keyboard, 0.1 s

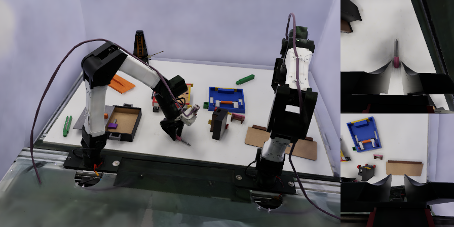R 404 638 914, 16 82 56, 96 1 -29, 37. L 31 845 894, 46 83 -33, -60 2 -80, 26. Camera 863, 0 63 77, 100 0 0

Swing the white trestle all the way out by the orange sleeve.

L> a2 r6 w2
